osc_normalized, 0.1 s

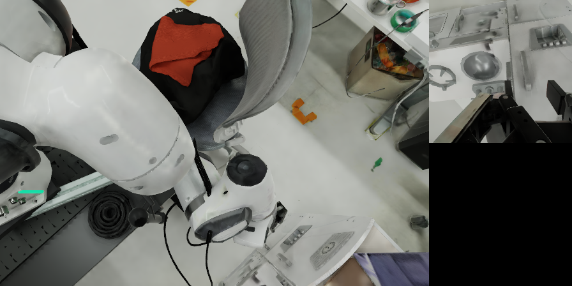R 522 371 169, 43 -8 -90, 17 99 0, 46. Camera 392 309 950, -18 16 -97, 66 75 0

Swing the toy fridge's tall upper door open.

[0.035, -0.001, -0.038, 0.001, -0.005, 0.012, -0.03]
